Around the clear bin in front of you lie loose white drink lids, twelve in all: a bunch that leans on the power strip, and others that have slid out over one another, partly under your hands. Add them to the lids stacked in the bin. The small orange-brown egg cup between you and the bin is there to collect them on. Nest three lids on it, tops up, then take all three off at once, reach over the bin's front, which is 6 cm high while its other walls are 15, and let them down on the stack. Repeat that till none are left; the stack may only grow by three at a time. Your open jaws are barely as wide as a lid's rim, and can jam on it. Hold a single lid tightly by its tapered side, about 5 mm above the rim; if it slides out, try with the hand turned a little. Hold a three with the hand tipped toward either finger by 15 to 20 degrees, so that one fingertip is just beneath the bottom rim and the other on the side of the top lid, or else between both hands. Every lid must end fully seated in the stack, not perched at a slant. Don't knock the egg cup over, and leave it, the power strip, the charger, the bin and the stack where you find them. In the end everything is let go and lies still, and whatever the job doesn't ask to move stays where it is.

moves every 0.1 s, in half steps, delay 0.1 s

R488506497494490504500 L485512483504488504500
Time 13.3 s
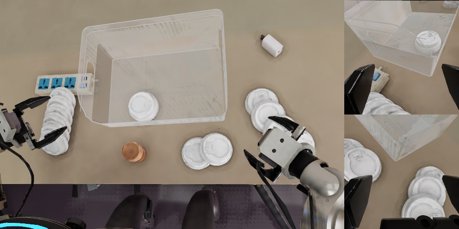C570 R513646281443556560562482576082e523625211 L400637298578533553549520415082e375630228

R476512495487480509500 L470524468506476508500
R455522491477466515500 L449534445515460513500
R443530485469456522500 L436536434523448517500
R431542482465452524500 L425544426525444521500
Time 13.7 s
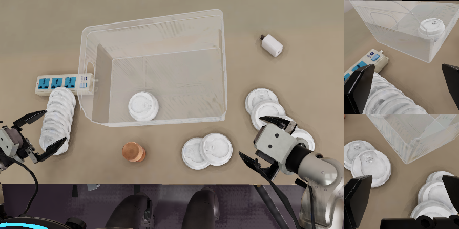C570 R508649281433557547552492585082e523625215 L394645290567534566562523425082e377633217

R425550478465452524500e492500563 L424544428525448523500
R435554480475468516500e494500534 L441540449519468519500
R451548481487484509500 L460538466511486511500
R471528490496496504500 L477524485502496506500
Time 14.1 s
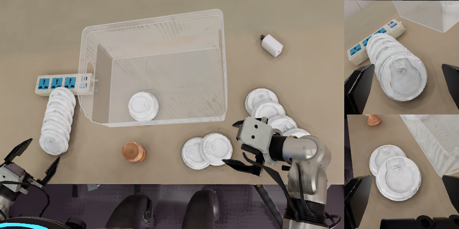C570 R497656278419555520531512594082e522626224 L382653279543530585577537448082e386637200

R484508497 L491514490
R492496502 L498504494
R494496502 L500502496
R494496502 L500502496
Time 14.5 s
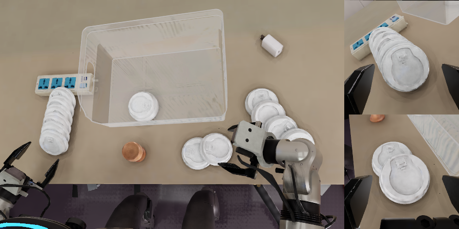C570 R495659277418555519530513594082e522627223 L381655278542530586577539449082e387638200

R494494502 L500502496
R496496502
R498496502
hold
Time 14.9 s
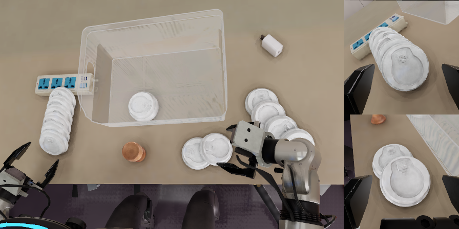C570 R494659277418554519530513595082e522627224 L380655278542530586577539449082e387638200

hold
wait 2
R486520503
R472538504498500498500
R474546502
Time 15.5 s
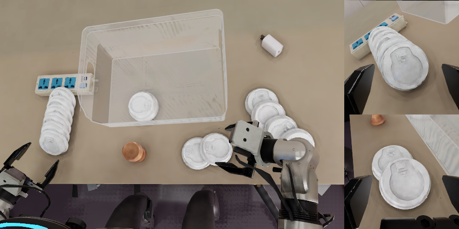C570 R492660278417552519530513594082e521628224 L381655277542531586577539449082e387638200

R488544499
R498528498
R500516498e502494504
R502506498500498498495e506488504
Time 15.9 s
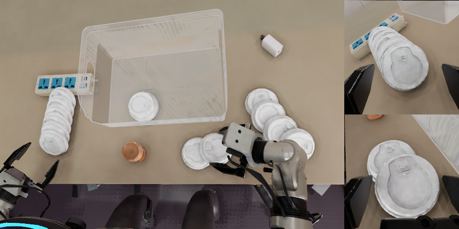C570 R489666278417553519530514594082e519630225 L381655277542531586577539449082e387638200

R500502498500498500495
R500500500500500500492
R502500500500500500492
R502500500500500500492
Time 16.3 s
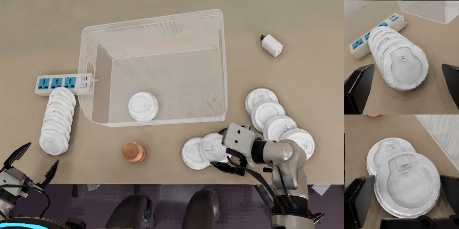C570 R489666278418554518530514595074e520629225 L381655277542531586577539449082e387638200

R500500500500500500492
R504478502500500498492
R508456502500498498495e522464499
R498438500502496498495e526454496
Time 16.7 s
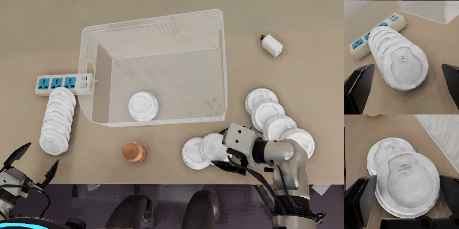C570 R490664278418555518530513595071e521628225 L381655277542531586577539449082e387638200

R484434497504492500506
R443444489504488502500
R417448485508484500500
R383456481510480497500
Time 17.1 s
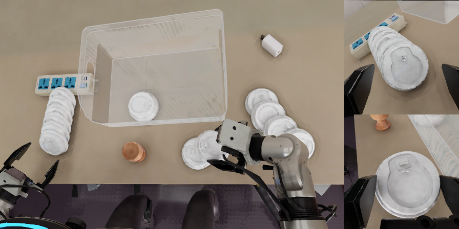C570 R486655277418556515525511596071e524621225 L381655277542531586577539449082e387638200

R366464478512478493500
R361486482507478482500
R367504488502478470500
R403520494500484466500
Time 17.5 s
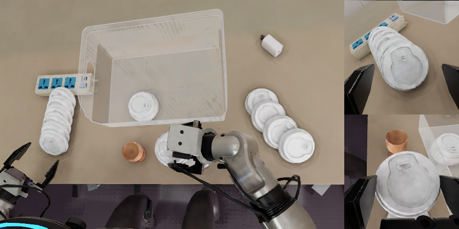C570 R463647276419559508512502599071e522621231 L381655277542531586577539449082e387638200

R440530496496490466500
R478526497497498478500
R492514500499500490500
R502508502
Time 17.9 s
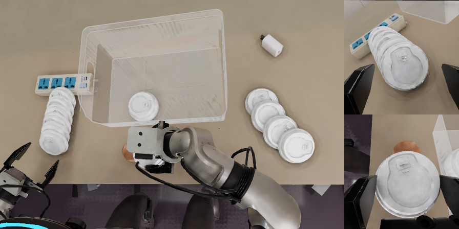C570 R452650274429570502505502600071e515622244 L381655277542531586577539449082e387638200

R500502506
R500502504
R500502504
R500500504
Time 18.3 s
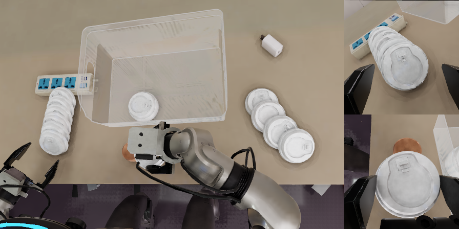C570 R452651274429571502506502600071e515622243 L381655277542531586577539449082e387638200

hold
hold
hold
R474500504 L501514514512490495500
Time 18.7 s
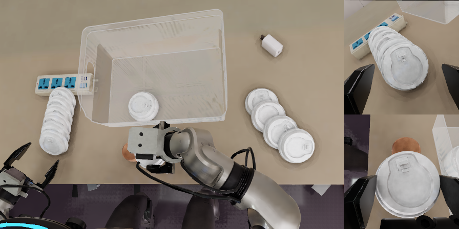C570 R452651275430571503506501600071e515622244 L381655277542531586577539449082e387638200

R448502507 L504528528523482491500
R428508508 L504538536520484493500
R426516508 L504538536508492498500
R452530507500504494500 L503526522
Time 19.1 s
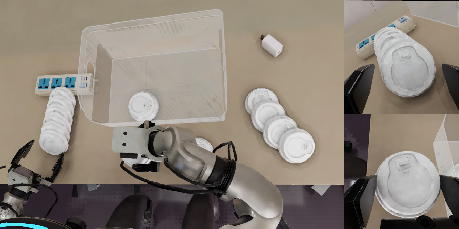C570 R442650276428569502504501600071e509624248 L381659282535520592582540460082e391643203

R482540505500504494500 L505516510
R500540506 L504506502500502500495
R498532500 L504502504500502500495
R498516500502498500514 L506502504500502500492
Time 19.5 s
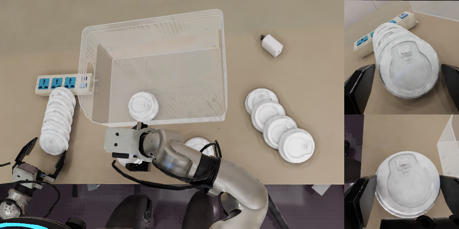C570 R438656276430571504506501600071e504627250 L380661283534520592583540461079e391644206

R500506500500498500512 L506500504500502500492
R500500500500498500508 L504498504500502500492
L502498504500502500492
R520482497 L501474488496508502492
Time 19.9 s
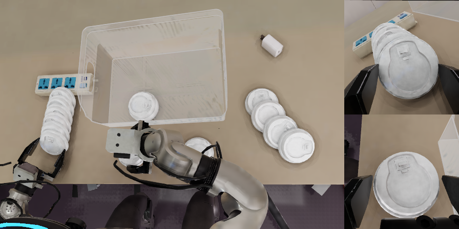C570 R438658277430571504506501600081e505627249 L381661284534520592582540460070e391643205

R540466498 L502450472492512504495
R577458485501500510500 L525434476481526511495
R601460472501498522500 L550434493471538516506
R623478477503498520500 L578448505463550520500
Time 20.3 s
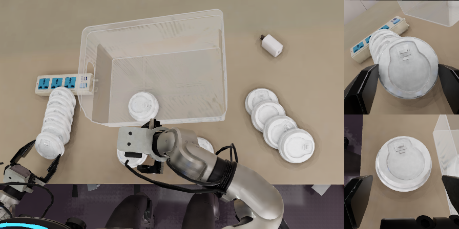C570 R449655276430571505508501600081e511624245 L383654280543530585575541447070e386638203

R622484491505494512500 L593464506457552523500
R613504511506494500500 L602476504455552523500
R608522524505498488500 L606478504453552523500
R579532519503498490500 L604484500451552523500
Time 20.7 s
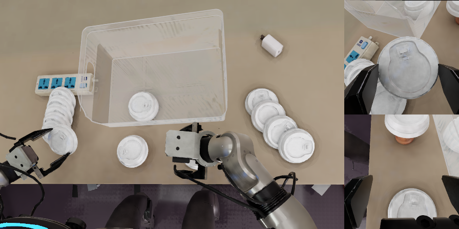C570 R470655274427568503506502600081e523620231 L400647282560556557545535418070e375627211

R559538509502500494500 L602492496449550523500
R530526502 L595512480447548523500
R512512499 L590530469447544523500
R504502500 L566548460453534521500
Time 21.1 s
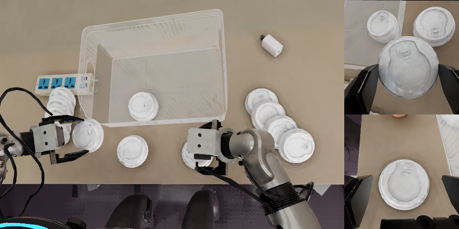C570 R479660276430571504506500600081e523620229 L419643283563575520509519402070e371617233

L546552459463524518500
L517538475479510511500
L504514494492502506500
L496500506
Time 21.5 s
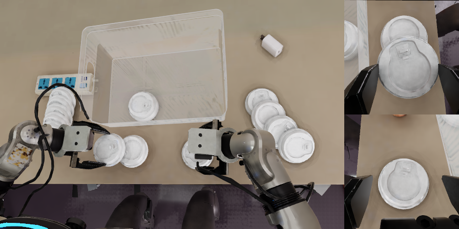C570 R479660276430571504506500600081e523620229 L428650276558581494493498400070e374616244

L499496510
L499494510
L499492512
L499492510
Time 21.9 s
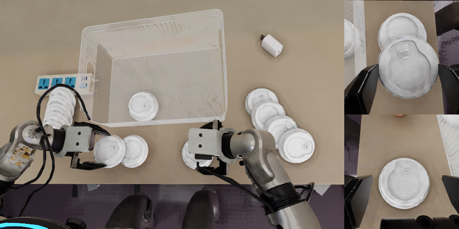C570 R479661276430571504506500600081e523620229 L428650275557582494493497400070e375616244

L498494508
L500498504
hold
hold
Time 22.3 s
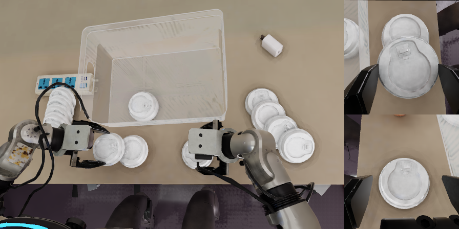C570 R479661276430571504506500600081e523620229 L427649276557582495494499400070e375616245

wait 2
R498504500500512500500 L524500499
R496510500500522498500 L548500497
R490516503500538500500 L564510492500502500500
R484518507500548500500 L564520490
R486520505500544500500 L540532494
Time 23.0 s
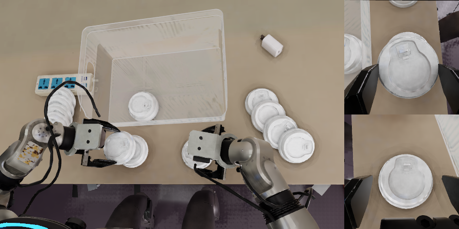C570 R479664275432572514521501598081e524621226 L436649277559581496493500400070e378619249

R488516507502536500500 L516540495
R492518504502520502500 L498540498
R492520502500508504500 L500532498
R496514502 L502518498502500500514
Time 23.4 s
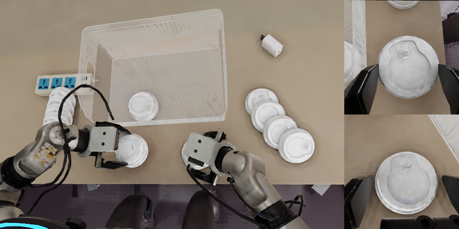C570 R478668276436572527539500592081e524623223 L440654276558582496494499400070e381622251

R496510500 L502510496500500500512
R498504498500500500495 L502504496500502500508
R496502498500500500495 L502502494
R496502498500500500492 L476484495
